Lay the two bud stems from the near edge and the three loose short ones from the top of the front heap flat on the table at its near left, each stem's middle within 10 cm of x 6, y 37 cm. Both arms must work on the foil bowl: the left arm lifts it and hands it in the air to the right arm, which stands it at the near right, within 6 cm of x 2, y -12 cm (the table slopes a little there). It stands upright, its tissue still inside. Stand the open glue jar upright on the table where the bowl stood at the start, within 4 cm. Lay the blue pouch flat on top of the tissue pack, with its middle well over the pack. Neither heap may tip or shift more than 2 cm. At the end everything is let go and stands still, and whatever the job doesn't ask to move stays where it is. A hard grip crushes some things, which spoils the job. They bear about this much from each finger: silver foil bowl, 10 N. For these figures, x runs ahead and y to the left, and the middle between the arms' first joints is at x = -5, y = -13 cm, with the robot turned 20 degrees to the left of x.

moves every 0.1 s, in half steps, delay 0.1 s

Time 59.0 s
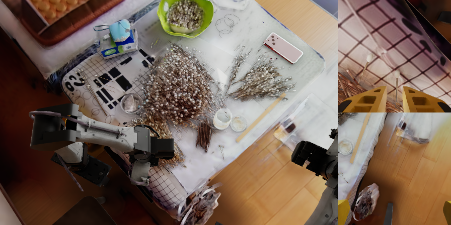C568 R603696293519591538589500454094 L484773310499600498401500511015

L496508499
L496506499
L496504501
L496504501
L496504501
L496504501
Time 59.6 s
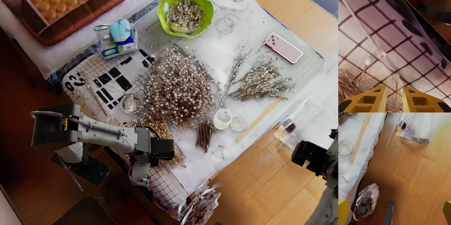C568 R603696293519591538589500454094 L483774310499600498401499511015

hold
hold
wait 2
L500504500
L500508500
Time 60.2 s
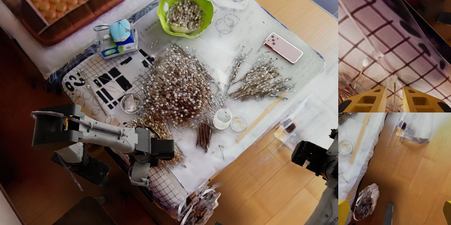C568 R603696293519591538589500454094 L483774310498600498401499511015

L500510500
L500510500
L500506500
L500506500
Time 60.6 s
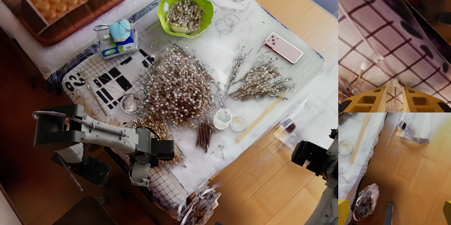C568 R603696293519591538589500454094 L483775310498600498401498511015

L500506500500500500485
L500506500500500500485
L492506500
L490506500
